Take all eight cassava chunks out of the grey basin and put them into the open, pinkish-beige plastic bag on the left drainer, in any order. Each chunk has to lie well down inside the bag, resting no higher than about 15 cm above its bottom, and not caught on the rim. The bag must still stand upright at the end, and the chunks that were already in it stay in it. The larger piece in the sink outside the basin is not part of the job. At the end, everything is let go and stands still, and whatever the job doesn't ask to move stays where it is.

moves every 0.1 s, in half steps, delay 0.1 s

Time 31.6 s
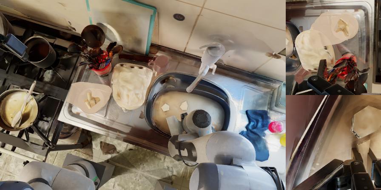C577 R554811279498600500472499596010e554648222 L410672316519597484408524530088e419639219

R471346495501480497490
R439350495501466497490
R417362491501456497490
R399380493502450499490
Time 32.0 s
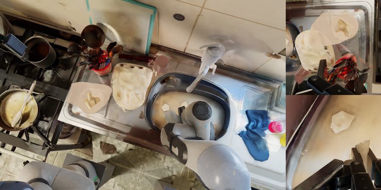C577 R547792283498600501460498592010e546642207 L410672316519597484408524530088e419639219

R391392500503446501490
R387400507503446503490
R384402512501446504490
R385404514500446506490
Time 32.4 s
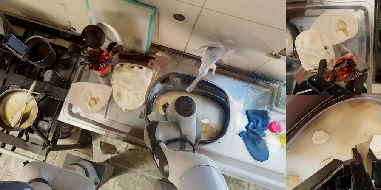C577 R529778287497600503437496578010e539639195 L410672316519597484408524530088e419639219

R384404517500444506490
R382404518500444506490
R382404518500444506490
R379404516500444506490
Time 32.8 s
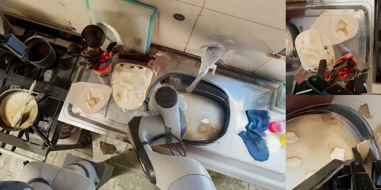C577 R512766292495600503418494557010e536639191 L410672316519597484408524530088e419639219

R379404516501444508490
R389418513498450507490
R398432510496454508490
R404444510496458508490
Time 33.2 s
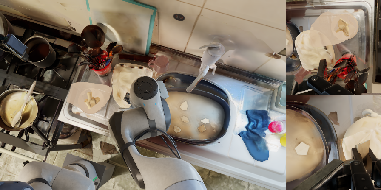C577 R495753296493600504407492535010e536639191 L410672316519597484408524530088e419639219

R432466505494468506490
R431476508494470506490
R425482510493466504490
R412480514495462504490
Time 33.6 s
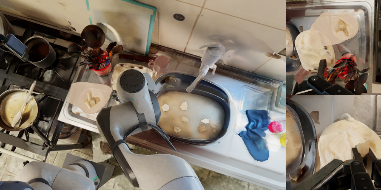C577 R485749299490599504403489522010e535640195 L410672316519597484408524530088e419639219

R431482508494470502490
R428486511496470501490
R425488514496466501490
R413488518496462501490
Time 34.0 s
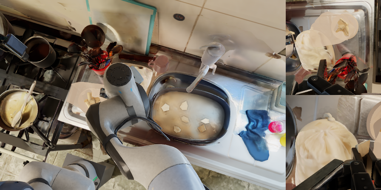C577 R474748303488599503401488509010e534641202 L410672316519597484408524530088e419639219

R430490510496470501490
R426494511494476502490
R425500514496480499490
R413502518496482499490
